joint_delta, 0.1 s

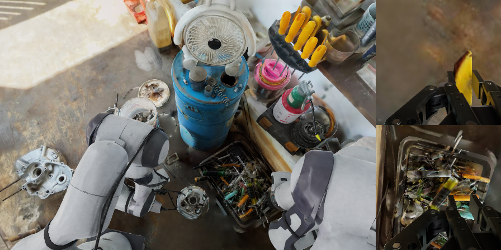R joints 6 36 -24 -159 -50 198 -21, 296 -293 249, 0 0 -100, -82 57 0, 25. L joints -8 75 -1 -138 -3 210 -5, 257 207 49, -6 0 -100, 5 100 0, 27. Camera 162 1 1286, 36 9 -93, 20 -98 -1

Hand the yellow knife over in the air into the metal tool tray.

R500500500500500500500499 L472335523371590444609473
